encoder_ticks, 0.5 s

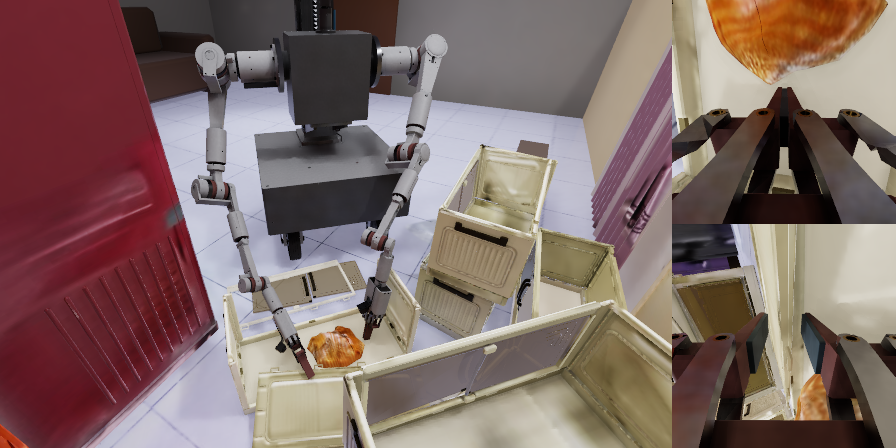R joints 125 -81 -127 -28 -2 -15 130, 695 -218 40, 89 30 -34, -37 7 -93, 31. L joints -127 -113 147 -21 -24 45 39, 601 -16 25, 18 -22 -96, -98 -11 -16, 0. Camera 1217 -275 906, -80 20 -56, 25 97 0
3466,1123,604,1727,2025,1876,3528,31,604,765,3716,1812,1774,2555,2497,0

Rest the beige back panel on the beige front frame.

3463,1132,597,1698,2028,1896,3534,20,597,756,3711,1836,1769,2551,2502,0
